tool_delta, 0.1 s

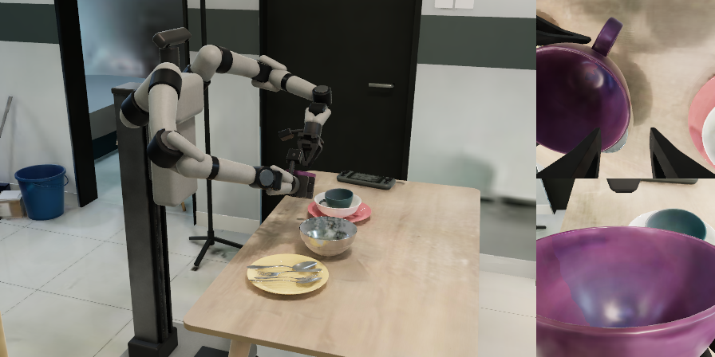R 96 678 1771, 31 43 85, 94 -1 -34, 83. L 126 624 1848, -18 86 -48, 30 51 81, 31. Camera 840, 0 34 94, 100 0 0

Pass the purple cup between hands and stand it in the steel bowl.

R500500500500500500459 L501502522500501499501
